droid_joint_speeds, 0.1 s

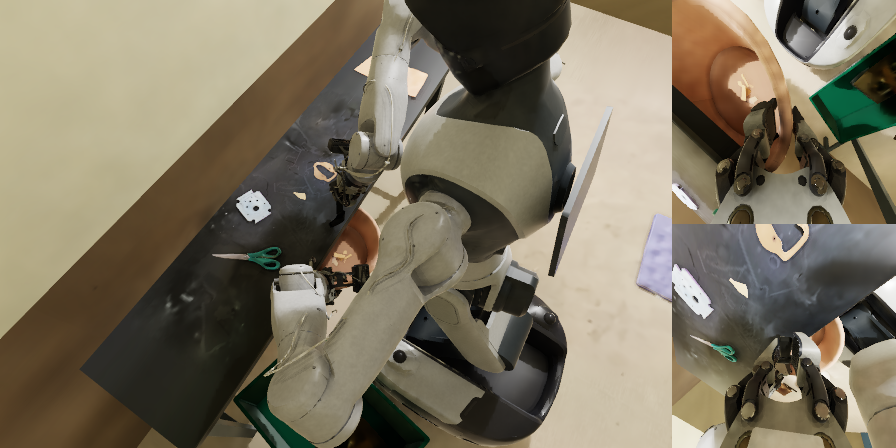R joints 21 -91 -21 -114 160 9 -73, 267 68 62, 32 6 -94, -73 -62 -29, 16. L joints 27 -4 13 -123 129 -30 27, 167 244 -61, -12 -48 -87, -56 75 -34, 15. Camera -25 559 996, 25 -40 -88, -85 -53 0

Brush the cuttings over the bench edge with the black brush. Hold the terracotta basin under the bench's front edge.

[0.05, 0.04, 0.04, 0.04, 0.02, 0.05, 0.01, 1.00, 0.00, 0.00, 0.00, 0.00, 0.00, 0.00, 0.00, 1.00]
